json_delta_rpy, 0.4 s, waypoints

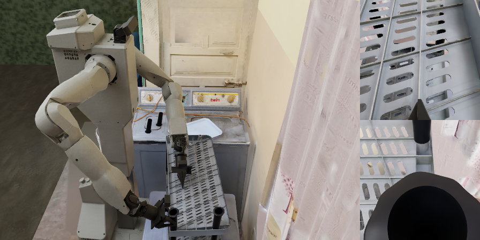R 444 -700 577, 83 14 -54, 17 -99 0, 31. L 456 -446 524, 14 -81 -56, -98 -18 1, 0. Camera 567 -1598 1704, -9 82 -56, 99 11 0

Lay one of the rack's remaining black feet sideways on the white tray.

{"right": {"position": {"x": 1.8, "y": 0.0, "z": 6.1}, "rotation": {"roll": 0.1, "pitch": 0.5, "yaw": 0.1}, "grip": 0.00}, "left": {"position": {"x": -0.9, "y": 5.7, "z": -11.6}, "rotation": {"roll": 2.0, "pitch": 0.7, "yaw": 0.2}}}
